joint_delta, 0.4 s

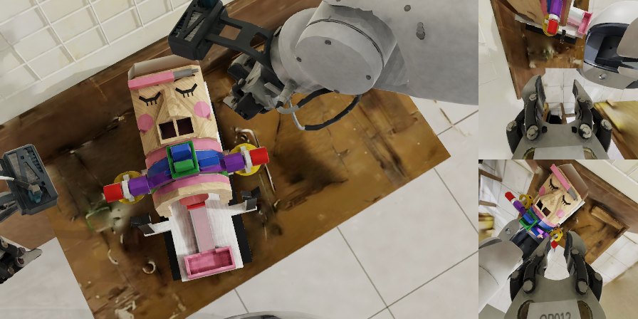R joints 34 -63 -52 -101 38 0 33, 445 -66 377, 19 41 -89, 73 -67 -15, 25. L joints 9 -16 9 -119 18 -29 -48, 346 223 353, 12 -38 -92, -96 -28 -1, 54. Camera 175 1 1114, 25 -6 -97, -25 -97 0

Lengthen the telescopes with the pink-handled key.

R487440498574409382539501 L500500501500500500500501
